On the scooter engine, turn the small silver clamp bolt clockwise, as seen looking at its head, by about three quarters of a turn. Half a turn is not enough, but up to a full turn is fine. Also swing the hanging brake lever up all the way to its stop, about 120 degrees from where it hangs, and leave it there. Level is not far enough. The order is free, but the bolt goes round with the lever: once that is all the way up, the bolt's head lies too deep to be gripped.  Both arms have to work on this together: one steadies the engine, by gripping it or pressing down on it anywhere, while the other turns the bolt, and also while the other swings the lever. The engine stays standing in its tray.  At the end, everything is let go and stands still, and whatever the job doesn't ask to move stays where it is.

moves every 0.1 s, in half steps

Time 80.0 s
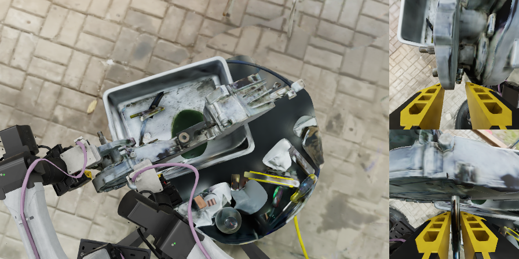C582 R471747256476581553589497545015 L430744264538592513548493412035

R499514502495502502490 L498498510
R499514502495502502490 L498498510
R499514502495504502490 L496500509
R497514501495504502490 L498500506
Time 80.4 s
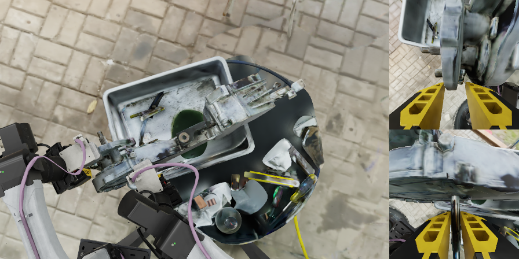C582 R471747256476581553589497545015 L430744265539591513549491413035

R499514502495504502490
R499514502495502502490
R499514502495502502490
R499514502495502502490
R499514502495504502490
R497514501495504502490
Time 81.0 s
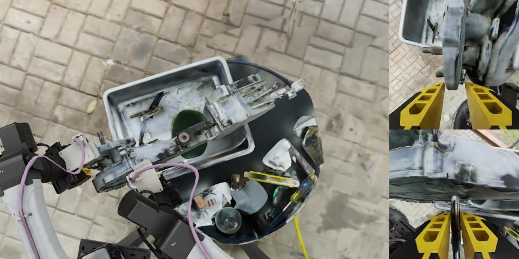C582 R471747256476581553589497545015 L430744266539591513549491413035

R499514502495504502490 L499500502501500503485
R499514502495502502490 L499500502501500503485
R499514502495502502490 L491508511506500507491
R499514502495502502490 L484512522509502510492
R499514502495504502490 L480516526510502513492
R497514501495504502490 L478520530512502514490
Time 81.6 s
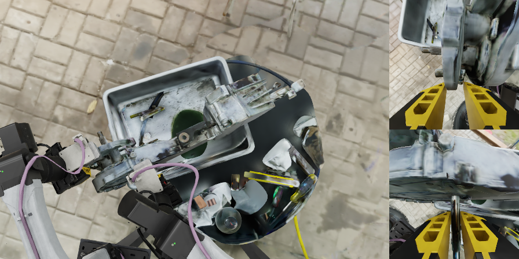C582 R471747256476581553589497545015 L430744265539591513549491414028

R499514502495504502490 L475522533511502515490
R499514502495502502490 L473526537513502516490
R499514502495502502490 L469528541514502519490
R499514502495502502490 L465530546515504520490
R499514502495504502490 L465532546515504520490
R497514501495504502490 L466530544518504523490
R499514502493504501490 L467530542522504525490
R499514502495502502490 L467530542522504525490
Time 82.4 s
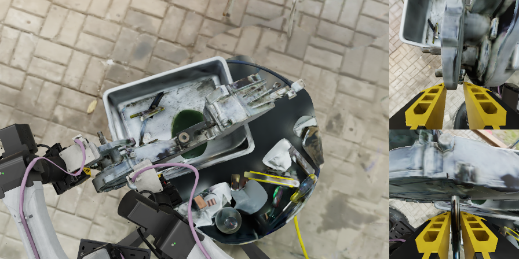C582 R471747256476581553589497545016 L430744265538591515550493413028

R499514502495502502490 L467530542518502523490
R497514501495502502490 L466530544515502522490
R499516502493504501490 L467532542515502522490
R499514502493504501490 L464532543515502522490
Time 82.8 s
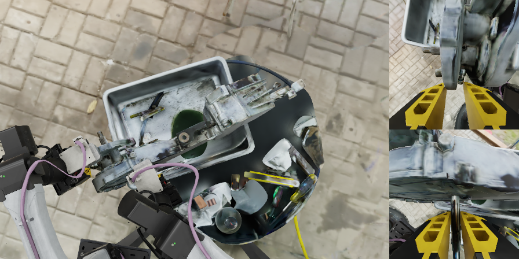C582 R471747256476581553589497545016 L430744265538591516550495413028

R499514502495502502490 L464530543515502522490
R499514502495502502490 L467530542513502521490
R499514502495502502490 L467530542513504521490
R497514501493502501490 L461530546518504525490
R498514499493504501490 L456530551522506529490
R498514499495504502490 L452530556527508533490
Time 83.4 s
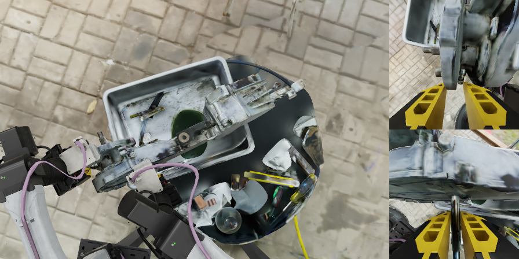C582 R471747256476581553589497545016 L430744265537591517550496413028

R499514502495502502490 L451530558525508533490
R499514502495502502490 L450528561531510535490
R499514502493502501490 L448524565535510539490
R499514502493502501490 L448524565535510539490
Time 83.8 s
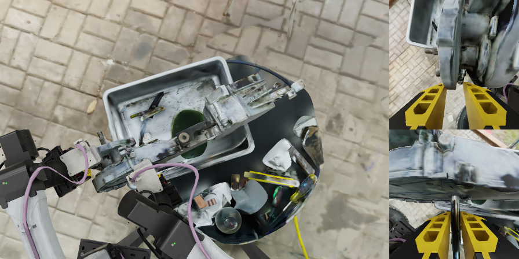C582 R471747256476581553589497545016 L430744265536591522550501413028

R498514499493502501490 L448524565530510537490
R498514499495502502490 L446526564526510535490
R498514499495502502490 L448526565524510534490
R499514502493504501490 L448526565524510534490
R499514502493504501490 L448526565524510534490
R499514502495502502490 L446524564524510534490
R499514502495502502490 L446526564524510534490
R500514500493502501490 L445530557520508535508
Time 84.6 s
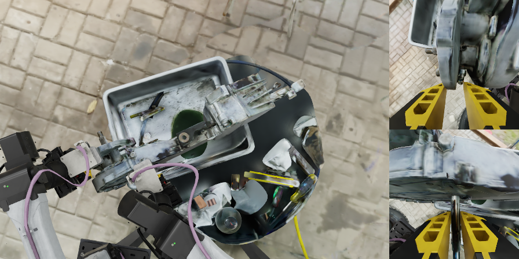C582 R471747256476581553589497545016 L430744265535591523550503413028

R500514500493502501490 L442536549515506537500
R498514499493502501490 L441540546510506537500
R498514499493502501490 L439542541508506536500
R498514499493502501490 L437546536504504537500
R500514500493502501490 L438548534501504538500
R500514500493502501490 L439550535501504538500
R500514500493502501490 L439552535501504538500
R500514500493502501490 L438554534501504538500
R498514499493502501490 L438556534501504538500
R498514499493502501490 L438556534501504538500
R498514499493502501490 L438556534501504538500
R500514500493502501490 L438556534501504538500
R500514500493502501490 L438556534501504538500
R500514500493502501490 L438556534501504538500
R500514500493502501490 L438556534501504538500
R500514500493502501490 L438556534502504536500
R500514500493502501490 L438556532501504538500
R498514499493502501490 L442548538508506538500
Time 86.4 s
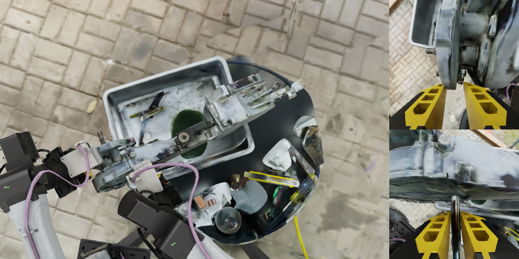C582 R470747256476581553589497545016 L430744266534591524550504413029

R498514499493502501490 L442540543516506539500
R498514499493502501490 L444540539516506539500
R500514500493504501490 L444542535518504540500
R500514500493502501490 L446542535514504539500
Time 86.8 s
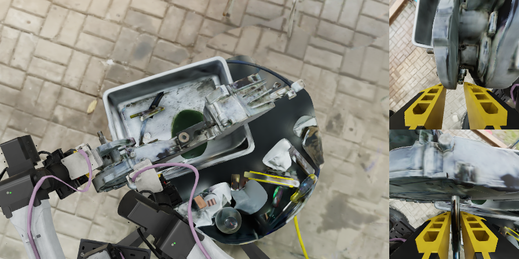C582 R470747256476581553589497545016 L430744266532590528549510413030

R500514500493502501490 L446542535510504537500
R500514500493502501490 L446540535505504535500
R500514500493502501490 L446540535505502535500
R498514499493502501490 L446540535506502533500
R498514499493502501490 L446540535506502533500
R498514499493502501490 L446540535506502533500
R500514500493502501490 L446540535506502533500
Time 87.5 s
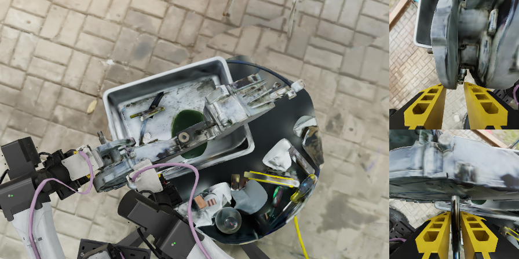C582 R470747256476581553589497545016 L429744266531590529549511413030

R500514500493502501490 L460530527499504523514
R500514500493502501490 L475518518493504512505
R500514500493502501490 L497504507487504499500
R500514500493502501490 L520476489487504486500
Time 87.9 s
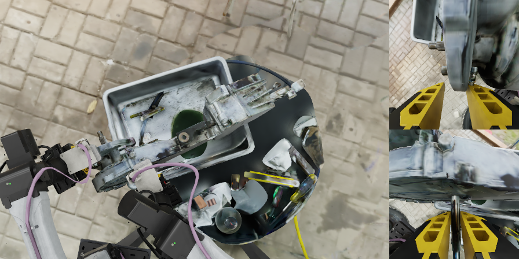C582 R470747256476581553589497545016 L427746268529592525548508413035

R498514499493502501490 L522474483483500484500
R498514499493502501490 L522486483478496480500
R498514499493502501490 L519498486477496482500
R500516500493502501490 L518500488481496483500
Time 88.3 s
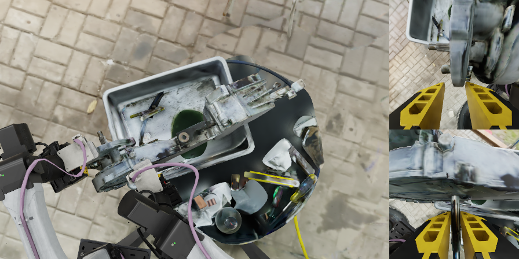C582 R470747256476581553589497545016 L427744267533593517549498413035

R500514500493502501490 L518498488488498486500
R500514500493502501490 L517496490494500489500
R498516499493502501490 L517496492496500489500
R498516499493502501490 L516496494497500492500
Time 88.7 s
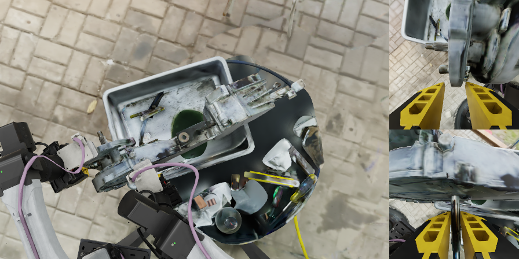C582 R470747256476581553589497545016 L428744266536592514550494414035

R500516500493502501490 L515496496499500493500
R500516500493502501490 L512498498499500493500
R500514500493502501490 L506500501
R498516499493502501490
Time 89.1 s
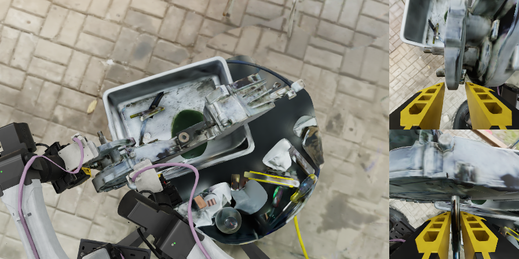C582 R470747256476581553589497545016 L430744266540591514550491414035

R498514499493502501490
R500514500493502501490 L496502500
R500516500493502501490 L496504500
R500516500493502501490 L496502500
R498514499493502501490 L496502500
R498514499493502501490 L496502500
R498514499493502501490 L496502498
R500514500493502501490 L496502498
R500514500493502501490 L496502498
R500516500493502501490
R498514499493502501490
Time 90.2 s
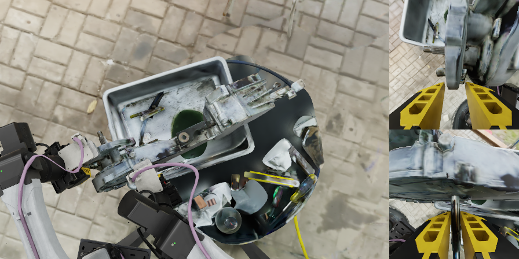C582 R470747256476581553589497545016 L429744266539591513550491414035

R498514499493502501490
R500514500493502501490
R500514500495502502490
R500514500493502501490 L502500494
R500516500493502501490 L505500489
R500516500493504501490 L507502483
R498516499493502501490 L509502478
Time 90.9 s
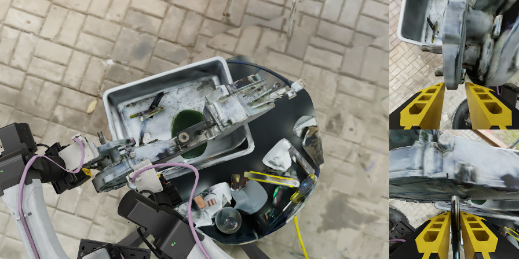C582 R470747256476581553589497545016 L430745265539591512550490414035

R498514499493502501490 L510500476
R500514500495502502490 L509498478
R500514500495502502490 L509498478
R500514500493502501490 L509496480
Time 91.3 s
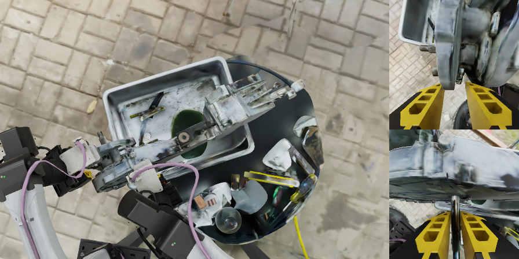C582 R470747256476581553589497545016 L430745264538591515550493414035

R500514500493502501490 L509496480
R500514500495502502490 L509496480
R500516500493502501490 L509496478
R500516500493504501490 L511496481
R500514500495504502490 L511496481
R500516500493502501490 L509496480
